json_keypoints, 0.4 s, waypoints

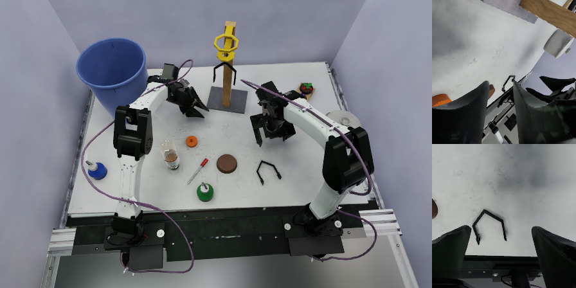R 300 -195 101, 21 -4 -98, 15 -99 7, 87. L 458 55 75, 10 -72 -69, 29 -64 71, 32. Camera -158 35 957, 47 -2 -88, -5 -100 0
{"right": {"points": [275.2, -190.0, 218.7, 292.3, -142.2, 97.4, 308.5, -247.8, 105.5]}, "left": {"points": [446.9, 141.1, 157.7, 466.1, 38.1, 93.7, 450.9, 71.3, 56.8]}}

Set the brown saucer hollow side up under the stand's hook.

{"right": {"points": [267.2, -27.5, 186.3, 239.2, 18.3, 66.2, 295.8, -73.3, 66.4]}, "left": {"points": [446.9, 141.2, 157.6, 466.0, 38.3, 93.5, 450.9, 71.2, 56.8]}}
